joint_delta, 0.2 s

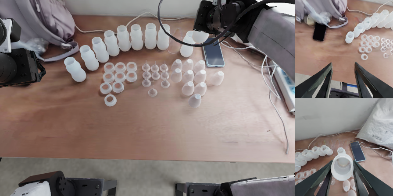R joints 11 94 82 -31 11 17, 464 -172 230, 74 -5 -67, -15 -98 -9, 47. L joints 12 67 70 -63 0 0, 272 289 229, 49 11 -86, 21 -98 0, 52. Camera 50 -10 564, 43 2 -90, 4 -100 -1

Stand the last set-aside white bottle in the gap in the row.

R528559579501498496472 L500500500500500500501
